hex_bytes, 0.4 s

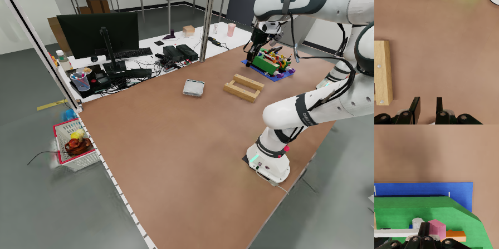R 696 577 1530, 1 100 0, -55 0 84, 0. L 364 399 832, 0 100 0, -58 0 -82, 24. Camera 752, 5 74 67, 100 -7 0

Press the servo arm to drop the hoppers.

7F9703783800800800FF1800800800800800800BA5
